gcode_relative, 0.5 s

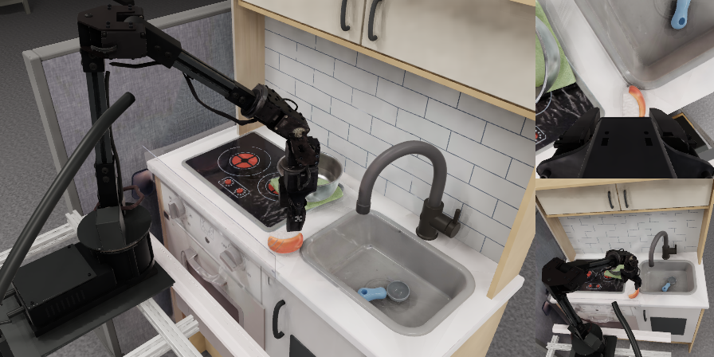R 243 -113 132, 0 3 -100, -50 -87 -2, 51. Camera -184 -579 658, 51 63 -59, 78 -63 0

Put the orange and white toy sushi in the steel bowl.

G91 G1 X-11.4 Y-4.5 Z-5.0 A-0.6 B0.0 C-1.4 S51.6
